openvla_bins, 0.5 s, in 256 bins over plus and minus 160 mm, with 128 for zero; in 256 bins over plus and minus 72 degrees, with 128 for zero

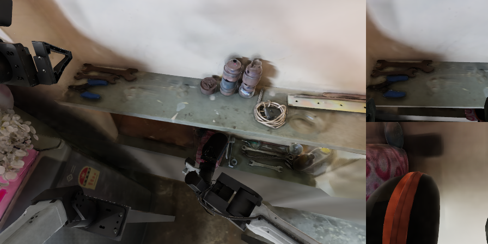R 120 154 906, 23 -72 65, 1 -67 -74, 98. L -272 -133 380, 23 -49 84, 97 14 -18, 98. Camera 1013, -11 -45 -89

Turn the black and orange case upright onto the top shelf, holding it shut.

128 128 128 128 128 128 255 128 128 128 128 128 128 255
